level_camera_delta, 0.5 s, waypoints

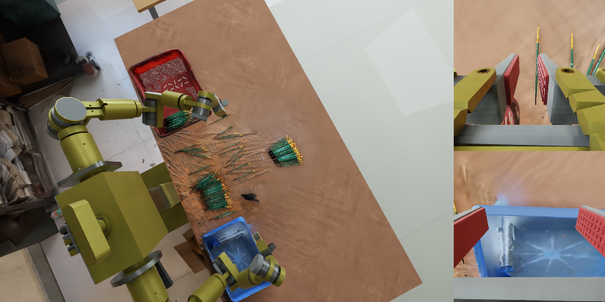R 164 1160 -364, -3 100 0, 48 2 -88, 83. L -24 1183 308, 16 98 9, 47 0 -88, 20. Camera 1287, 0 100 8, 100 0 0

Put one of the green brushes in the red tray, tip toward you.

R500500500 L522549487501501497501
